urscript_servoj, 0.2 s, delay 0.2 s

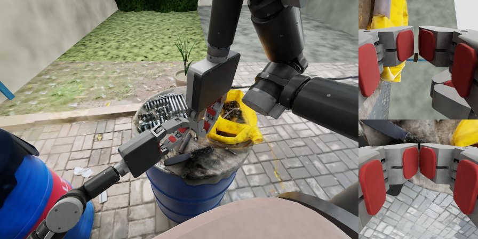R joints -10 98 -134 90 74 -136 -113, 349 -239 153, 2 1 -100, 31 -95 0, 10. L joints -99 -107 144 -86 -49 23 -41, 427 -222 129, 29 -96 1, -2 0 100, 11. Torso joints 35. Base. Head -24 47. Camera 72 -33 572, 63 -27 -72, -41 -91 -1
servoj([-0.1739, 1.7100, -2.3401, 1.5732, 1.2929, -2.3716, -1.9739]) # right
rq_move(231) # right
servoj([-1.7222, -1.8689, 2.5171, -1.5074, -0.8603, 0.3982, -0.7239]) # left
rq_move(229) # left
set_torso([0.035])
set_base([0.000, 0.000, 0.0000])
set_head([-0.4188, 0.8193])

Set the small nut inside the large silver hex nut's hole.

servoj([-0.1318, 1.6923, -2.3408, 1.5757, 1.3485, -2.3678, -1.9468]) # right
rq_move(232) # right
set_base([0.000, 0.000, -0.0002])
set_head([-0.4168, 0.8190])
